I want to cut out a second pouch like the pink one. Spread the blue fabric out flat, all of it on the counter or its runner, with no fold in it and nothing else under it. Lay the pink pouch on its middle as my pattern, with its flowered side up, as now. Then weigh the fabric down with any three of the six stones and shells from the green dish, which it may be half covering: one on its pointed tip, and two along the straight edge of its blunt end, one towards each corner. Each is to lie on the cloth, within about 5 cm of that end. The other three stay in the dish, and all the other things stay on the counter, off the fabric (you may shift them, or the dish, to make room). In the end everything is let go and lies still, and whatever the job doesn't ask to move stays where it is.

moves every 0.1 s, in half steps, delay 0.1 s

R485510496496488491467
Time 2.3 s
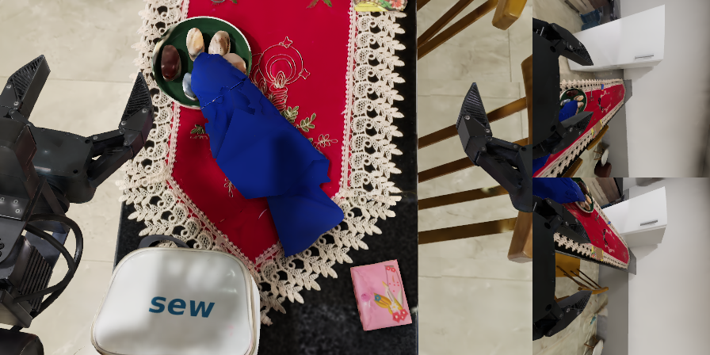C573 R567668329492529595600500509103e576694205 L452662331518523596598501481103e433695209

R470518492492476481467
R464522491489472478472
R464522491491472477487
R464522491491472477500e588464520
R464524491490472475500e587458528
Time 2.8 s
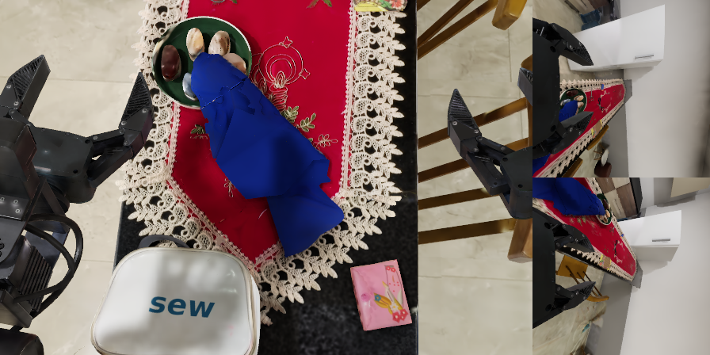C573 R556674326475540588593485533071e590689208 L452662331518523596598501481103e433695209

R473520493490474475500
R464522491489472478500
R465520493491472477500
R466522490490470475500
R466522490490470475500e561436550
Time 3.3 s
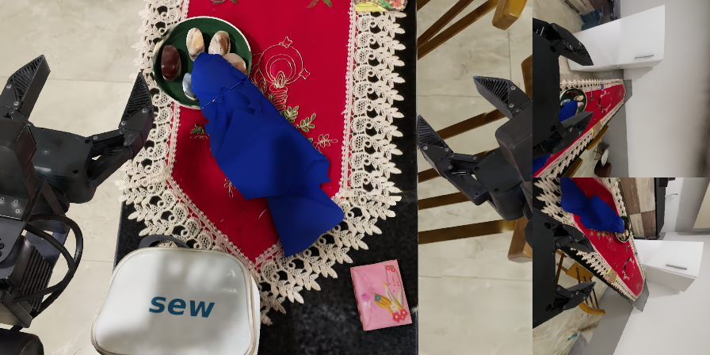C573 R547680324463554576577472557071e607677217 L452662331518523596598501481103e433695209

R468520493491472477500
R469518495492474476500
R465520493491472477500
R465520493491470477500
R466518495491472477500e523428565
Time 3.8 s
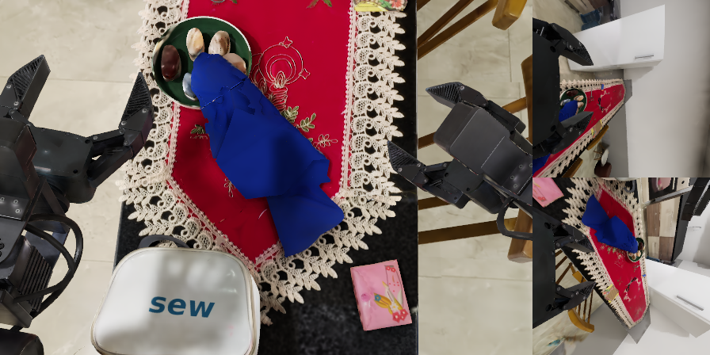C573 R538686320458568559553465577071e617663231 L452662331518523596598501481103e433695209

R468518496492472476500
R469514498492472476500
R469516495492472476500
R468516496492472476500
R464518494491472477500
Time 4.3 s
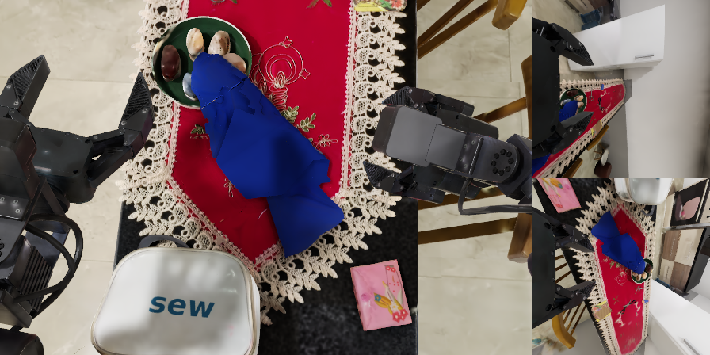C573 R529692317460582542524465591071e617648246 L452662331518523596598501481103e433695209

R462516495492472479500
R465516496494472477500
R466518495492470476500
R465518496491470477500
R466518497491472477500
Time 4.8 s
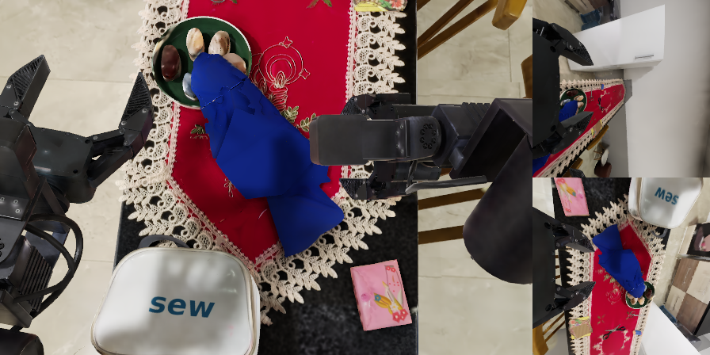C573 R520697315469592524493472596071e609638260 L452662331518523596598501481103e433695209

R468518496491472477500
R466520495494472477500
R468520496494472477500
R465520493491472477500
R469518498492476479500
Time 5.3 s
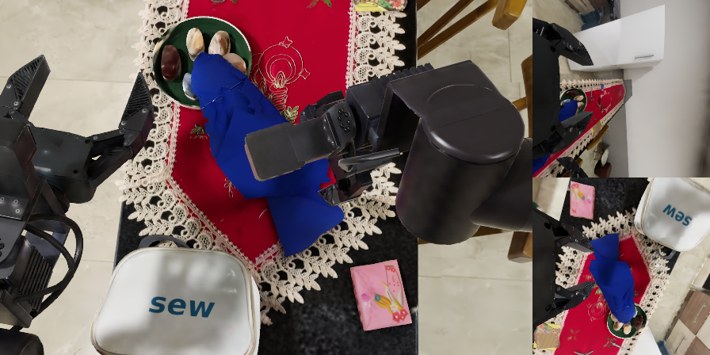C573 R511703312483598509464485592071e596630271 L452662331518523596598501481103e433695209

R473514500494478482500
R480512500495482486500
R490506503499492491500
R491506501498494494500
R490506500497490492500
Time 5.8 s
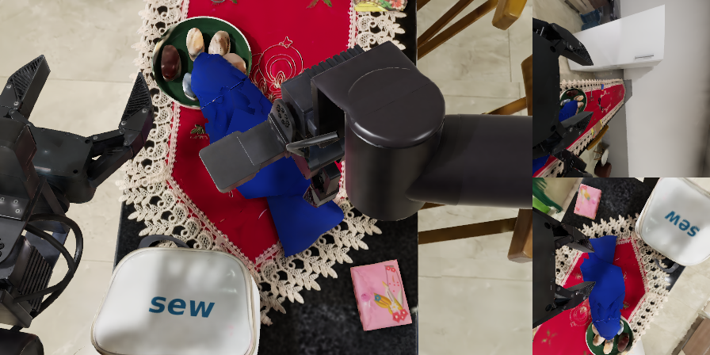C573 R506706311493600503451494587071e585626276 L452662331518523596598501481103e433695209

R490506500497490492500
R488506501499490491500
R488506501499490491500
R489506498498492494500
R496502501
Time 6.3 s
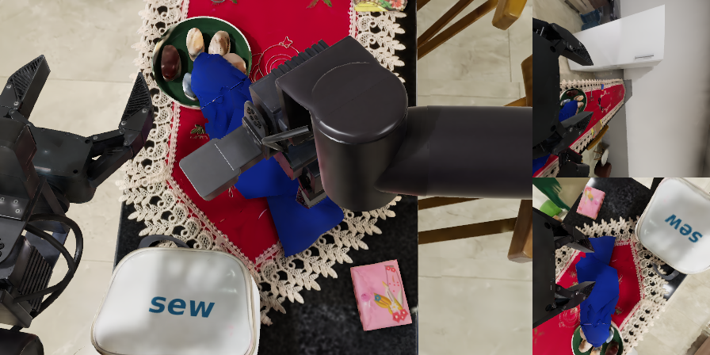C573 R503707310499600500443500582071e580625278 L452662331518523596598501481103e433695209

hold
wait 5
R500506500
R500512500
R500512500
R500514500
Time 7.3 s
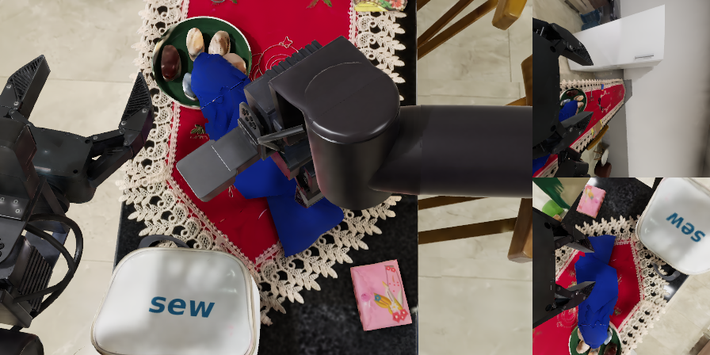C573 R504709310500600500443500582071e578625278 L452662331518523596598501481103e433695209

R500514500
R500516497
R499516498
R499516498
R499514498
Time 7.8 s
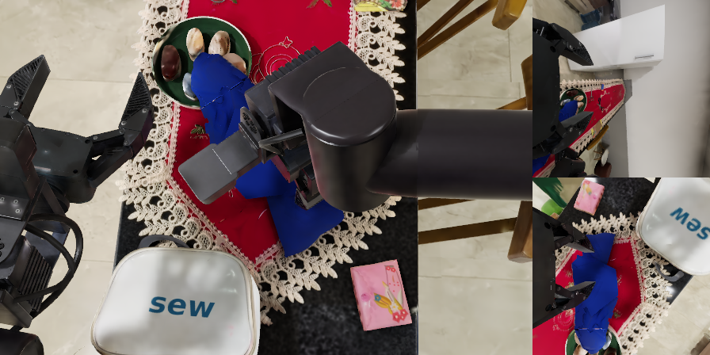C573 R503712310500600500443500582071e578627278 L452662331518523596598501481103e433695209

R499514498
R499516498
R500516497
R500516497
R500516500
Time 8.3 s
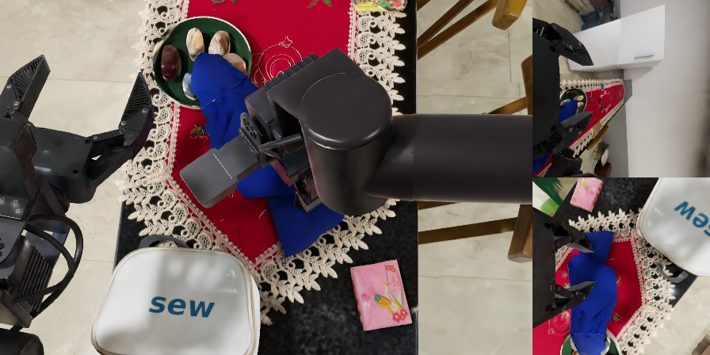C573 R503715310500600500443500582071e578628278 L452662331518523596598501481103e433695209

R500516500
R500500500
R500500500
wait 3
R500502500
R500506500
R507508500500510500500
R516510501500520500500
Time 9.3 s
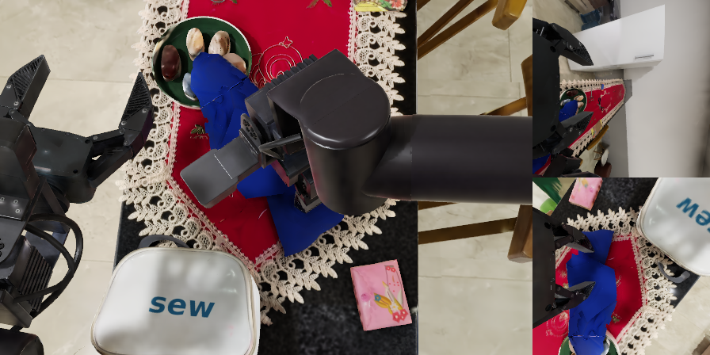C573 R503716311500600500445499583071e578629278 L452662331518523596598501481103e433695209

R523510498500524500500
R526510496497526500500
R530510493496526498500
R530510493496526498500
R530510493497526500500
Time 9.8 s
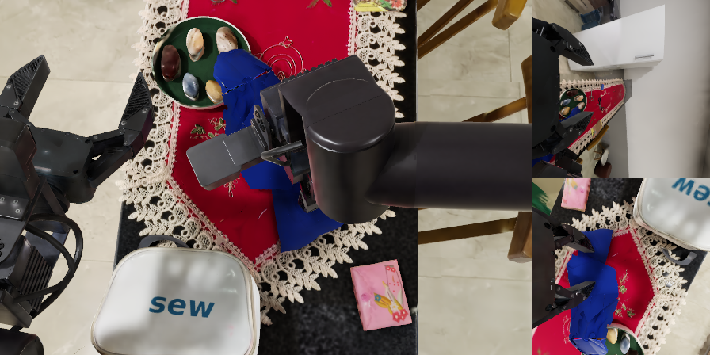C573 R507716312499600502464498593071e579631278 L452662331518523596598501481103e433695209

R529512492497526500500
R529512492496526498500
R527514490496526498500
R520512490496516498500
R520512490494514499500
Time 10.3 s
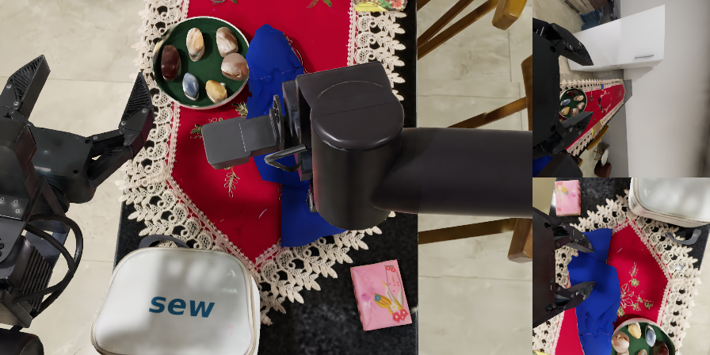C573 R512716312499600502482497598071e580634277 L452662331518523596598501481103e433695209

R523512491494518499500
R523512491496518498500
R523512491496518498500
R525512490496520498500
R523514491497518500500
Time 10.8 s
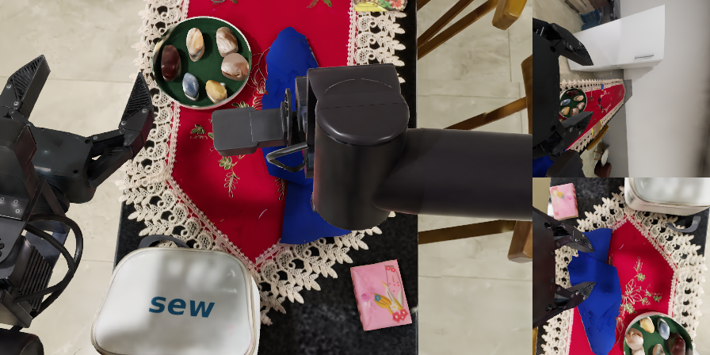C573 R515716313499600502496498600071e580636276 L452662331518523596598501481103e433695209

R517514490497510500500
R515512489494504499500
R515510489495502496500
R513510491495502496500
R500500500500500500500
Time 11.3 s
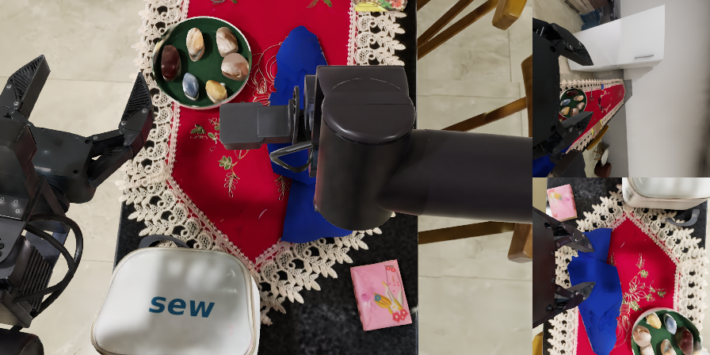C573 R516716313499600502499498600071e581637276 L452662331518523596598501481103e433695209

hold
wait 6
R502476499
R503448498
R507444490500512500514
R510456483502524499514
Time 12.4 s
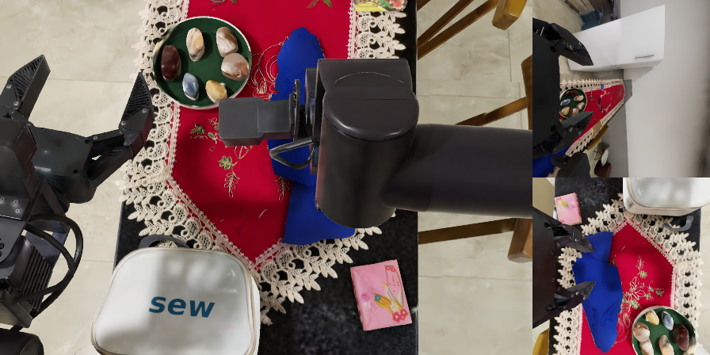C573 R517709312500600502503498600074e581632277 L452662331518523596598501481103e433695209

R509480471500530500511
R514476472503538500500e494408509
R519476462503548500500e501422504
R521476450503554500500e512440499
R522474445501560502500e523438494
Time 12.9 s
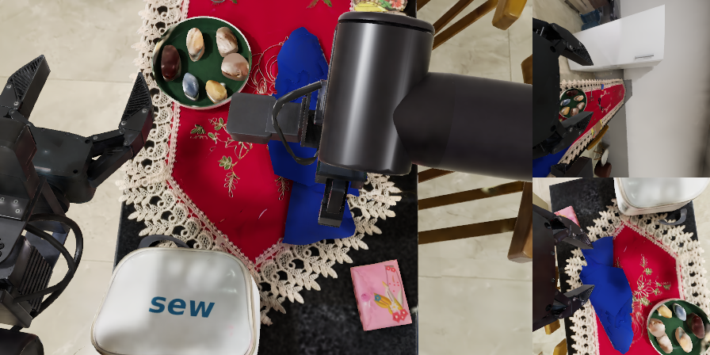C573 R519710306500600501520499598085e582622278 L452662331518523596598501481103e433695209

R523472444500566500500e535432487
R528470447502572499500e544432483
R535474453502574496500e552438477
R544480456501572494500e559450472
R548488458500564493500e560466471
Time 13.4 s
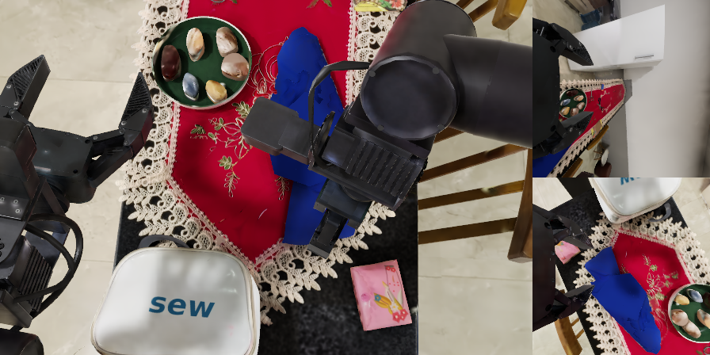C573 R521707294497600501557501582085e588614275 L452662331518523596598501481103e433695209

R542498462498550494500
R526500461499538498500
R521500460500534500500
R519500459498534501500
R518502460498536501500
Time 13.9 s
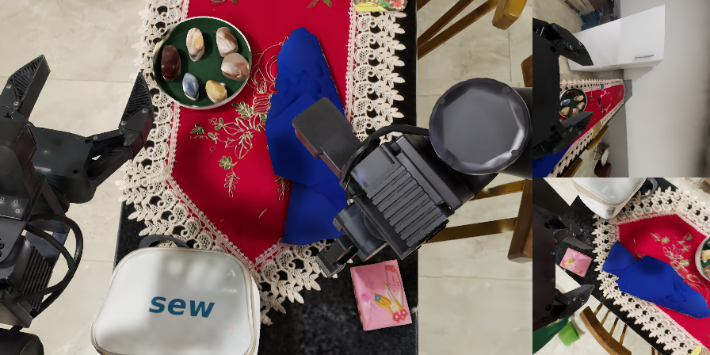C573 R528707285500600501584499554085e601611268 L452662331518523596598501481103e433695209

R519502462498536501500
R516500461497532500500
R513500466497526500500
R509502471498520501500
R506502481498512501500e519514486
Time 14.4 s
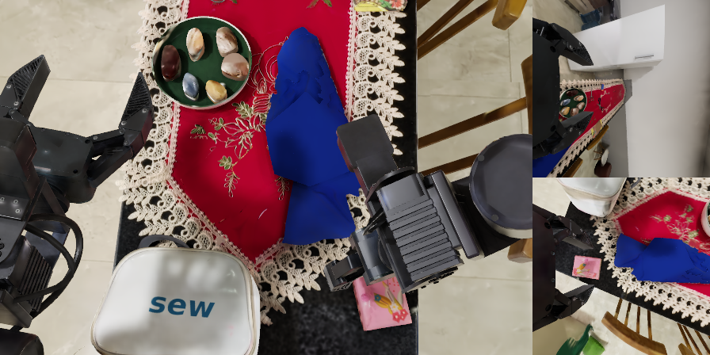C573 R532707278500600501595500530085e609613263 L452662331518523596598501481103e433695209

R505500484498510501500
R504500485498512501500
R504500482498512501500
R504500482500512500500
R507500483500514500500
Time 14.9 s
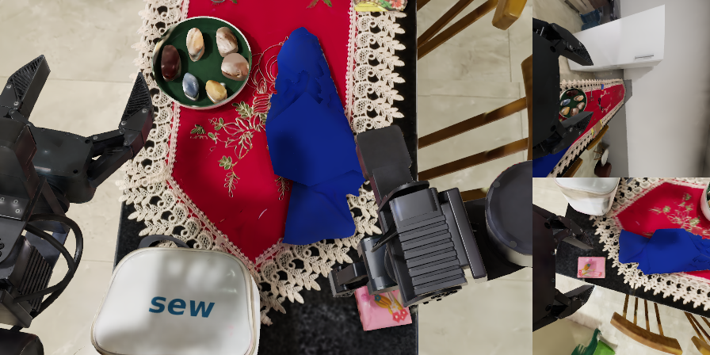C573 R533707275500600500598500519085e612615260 L452662331518523596598501481103e433695209

R504500485498510501500
R503500490
R501500494
hold
hold
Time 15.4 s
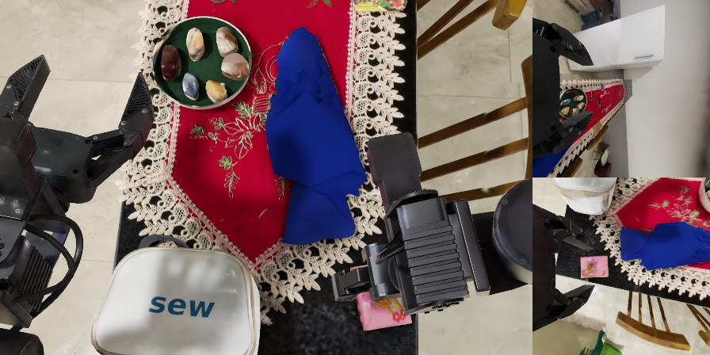C573 R534707274500600500599500515085e614616259 L452662331518523596598501481103e433695209

R499506496500498500500
R501512494500496500500
R501514494500494500500
R500514493500494500500
R499514496500494500500
R499510496
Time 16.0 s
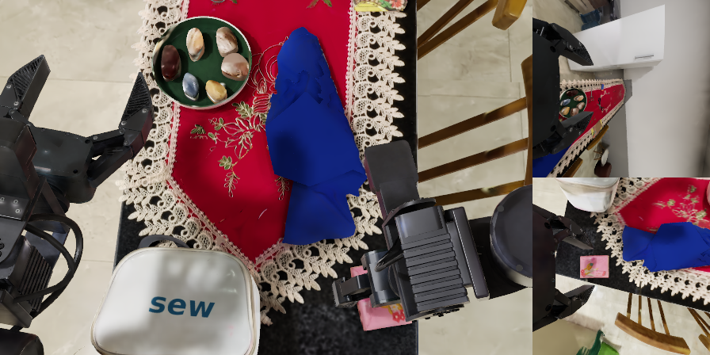C573 R534710272500600500598500519085e614617259 L452662331518523596598501481103e433695209

R499512498
R500514500
R500516500
R498516501
R498516501
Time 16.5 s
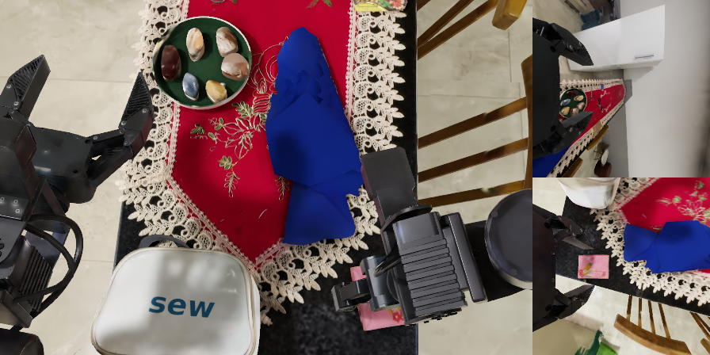C573 R534713272500600500598500520085e613618259 L452662331518523596598501481103e433695209

R500516500
R500514500
R498512501
R498508501500500500493
R498504501500500500493
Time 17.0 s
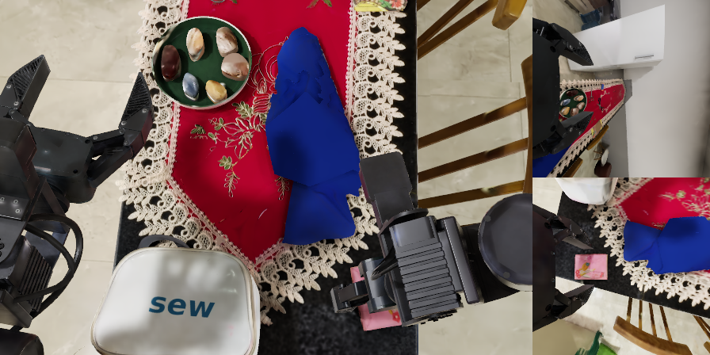C573 R534716272500600500598500520084e613620260 L452662331518523596598501481103e433695209

R498500501500500500486
R500500503500500500486
R500500503500500500486
R498500501500500500486
R498500501500498500486
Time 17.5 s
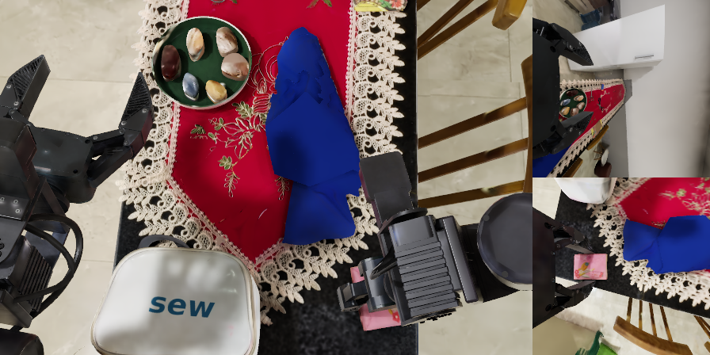C573 R534717272500600500598500520063e612620260 L452662331518523596598501481103e433695209

R500500500500500500486
R500500500500500500486
R500500500500500500493
R500500500500500500493
R500500500500500500493
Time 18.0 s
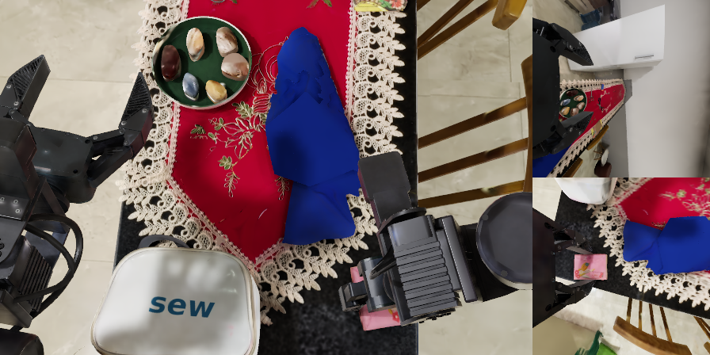C573 R534717272500600500598500520061e612619260 L452662331518523596598501481103e433695209

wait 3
R500474500
R500450500
R489448533
R478460558
R479474560
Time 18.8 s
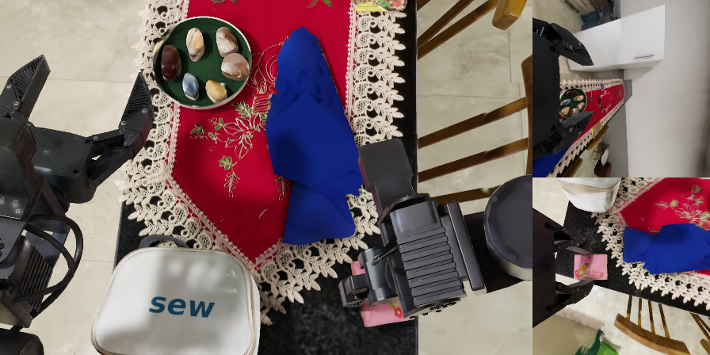C573 R532708276500600499598500520061e611616261 L452662331518523596598501481103e433695209

R476486559
R473494564501502502490
R472496567e466508527
R474498566e464514526
R472500567
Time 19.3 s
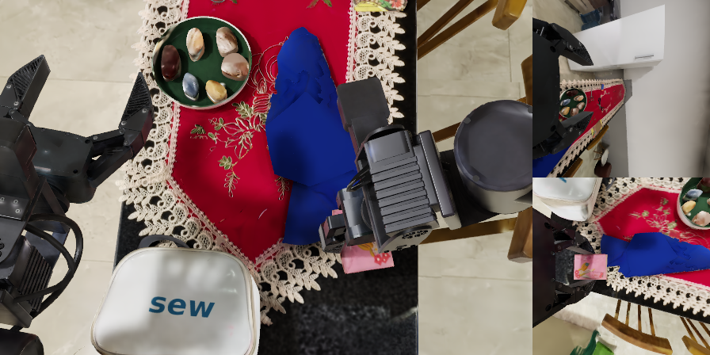C573 R526707292500600500598500520061e602615268 L452662331518523596598501481103e433695209

R473500564
R473498564500504500490
R472498567
R472498567e455520523
R473498564e454524521
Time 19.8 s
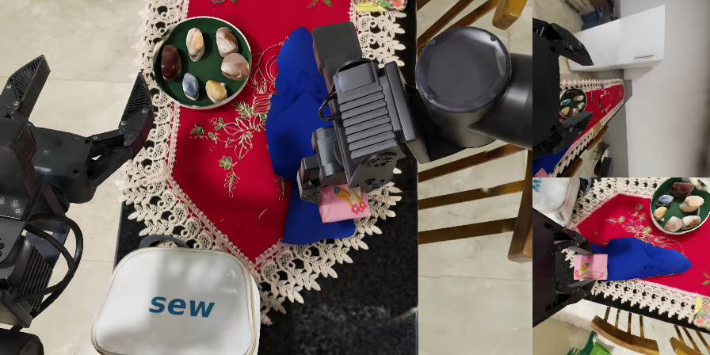C573 R520706308500600500598500518061e590617274 L452662331518523596598501481103e433695209

R470502564
R471500566
R473502559501502502490
R478504548e455524510
R484504539e461526508
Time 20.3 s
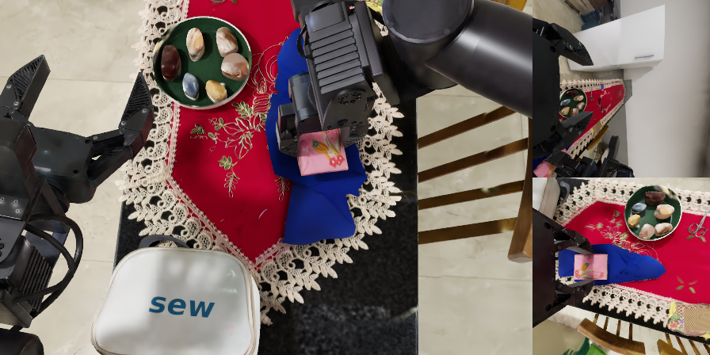C573 R514707323500600500598500518061e578620279 L452662331518523596598501481103e433695209

R484506529
R490502517
R496508508
R498514504
R498518504e496524498
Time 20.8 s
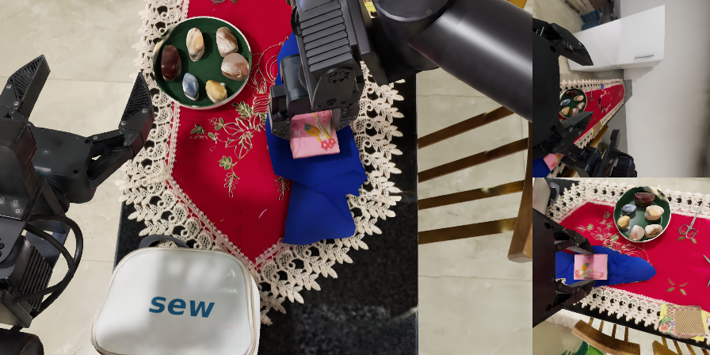C573 R512709327499600500598501517061e572624280 L452662331518523596598501481103e433695209

R498516501e496526498
R494516499
R497514502
R497512502
R498506501
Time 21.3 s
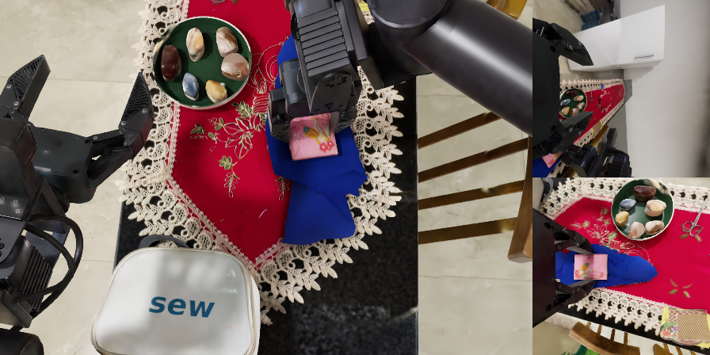C573 R511713328499600500598501517061e571628280 L452662331518523596598501481103e433695209

hold
hold
hold
hold
R500500500500502500515 L509520513488498501460
R500500500500502500515 L517540527475498503460
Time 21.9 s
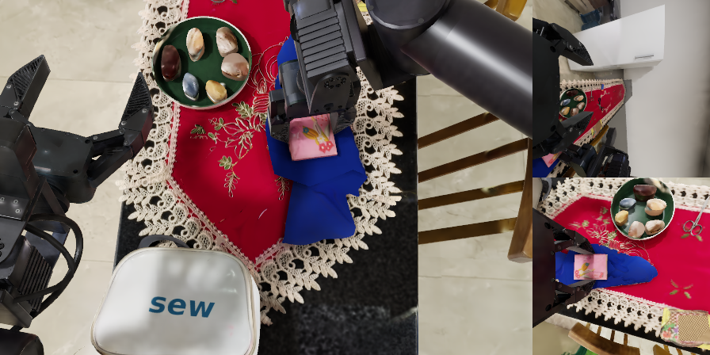C573 R511713328499600500599501517063e571627280 L452665331517528595598501482099e433694213

R499476498500500500512 L528538539472500503460
R500450500500500500505 L530534545471498504460
R498458504 L517522530480498502470e434466575
R515456504504496502500 L502532530474496504480e431456579
R532446499504490502500 L500544537467494506491e448452592
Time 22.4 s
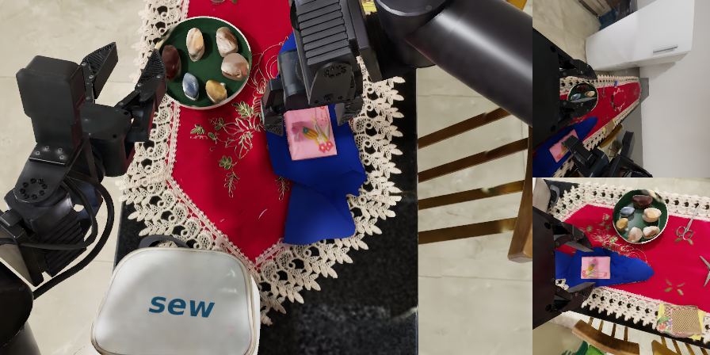C573 R512706327499600500598501519075e574624279 L459674338516546587598499482039e431690231

R529448506506492501500 L503538535472496506500e465458577
R541464505508486504500 L509534536474496504500e488462573
R558474502509478506500 L513538535474496504500
R564478506508482504500 L519532530478500504500
R558476502509482506500 L524532530478500504500e485460551
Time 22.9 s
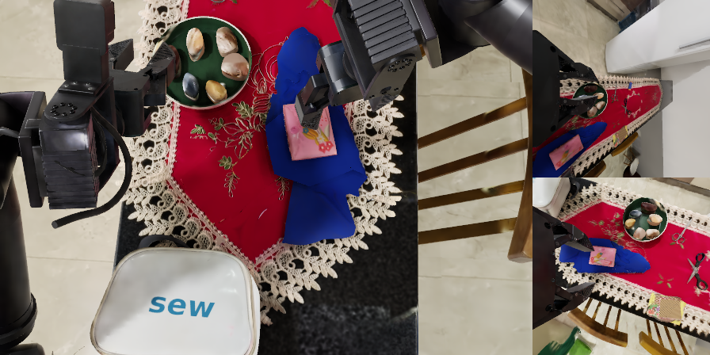C573 R524697328496600506594502533075e585620277 L461685345511567574599499486037e426681247

R563474501510478507500 L522536531475498503500e476452552
R560476504509482506500 L510536527477498506500
R556478502509482506500 L511532529479498505500
R562478500509478506500 L518536532475498503500e497446554
R557478501507482507500 L523532528477500502500e492444550
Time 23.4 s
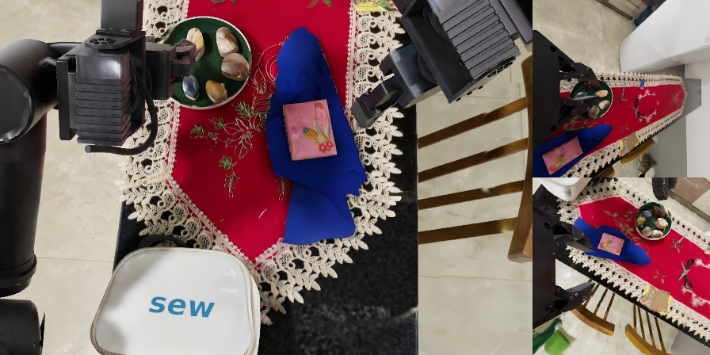C573 R540692329489599513586503551075e597619271 L467696352509582557599498488037e426671259

R553476501507480507500 L509530530477498506500
R560476501510478507500e550492466 L513534532475498506500
R551476502509482509500e553476461 L520528528478498504500
R558472502511480505500 L513508518491500501500e496456528
R559472499511478505500 L506498508e474470509
